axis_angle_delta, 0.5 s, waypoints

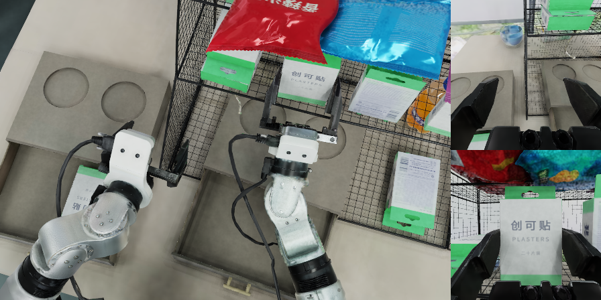R 445 1 264, 89 4 45, 6 -100 -2, 71. L 340 187 192, 94 -7 -35, -8 -100 -1, 81. Camera 73 16 934, 34 9 -94, 26 -97 0

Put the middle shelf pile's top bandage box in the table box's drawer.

right position: 0.0 0.0 0.0; gripper: 6.6
left position: 9.5 -6.6 5.3; rotation: -0.10 -0.99 0.11 12.2; gripper: 8.2
